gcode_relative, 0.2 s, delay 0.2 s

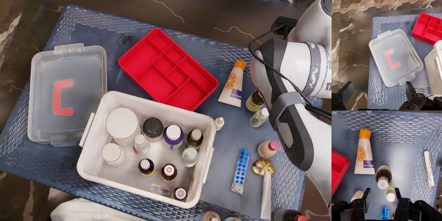R 702 -268 208, 2 0 -100, 7 -100 0, 44. L 351 401 397, 50 -1 -86, -3 -100 -1, 88. Camera 297 -89 999, 29 9 -95, 31 -95 0

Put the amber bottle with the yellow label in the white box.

T1 G91 G1 X0.2 Y0.5 Z-0.3 A0.0 B0.0 C0.0 S44.3
